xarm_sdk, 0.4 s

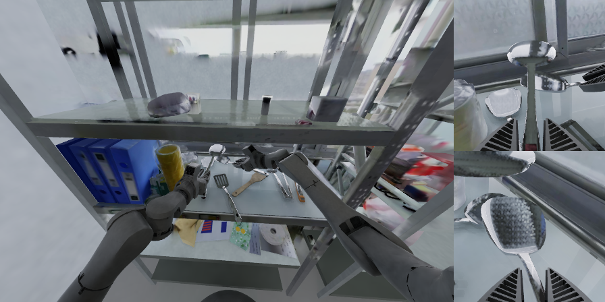R 718 -43 65, 67 52 -53, 70 -69 21, 24. L 560 124 121, 93 -19 -33, -24 -96 -13, 26. Base. Camera 52 22 541, 87 -1 -50, -1 -100 1
right.set_servo_cartesian([718.4, -43.5, 65.1, 158.6, -55.3, 63.4])
right.set_gripper_position(172)
left.set_servo_cartesian([559.5, 124.2, 121.4, -158.5, -69.2, -34.3])
left.set_gripper_position(187)
base.move(0.0, 0.0, 0.0)

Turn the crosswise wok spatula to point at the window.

right.set_servo_cartesian([711.4, -51.2, 64.3, 160.0, -56.9, 46.4])
right.set_gripper_position(0)
left.set_servo_cartesian([559.3, 124.2, 121.3, -158.5, -69.1, -34.2])
left.set_gripper_position(0)
base.move(-0.1, 0.2, 0.0)
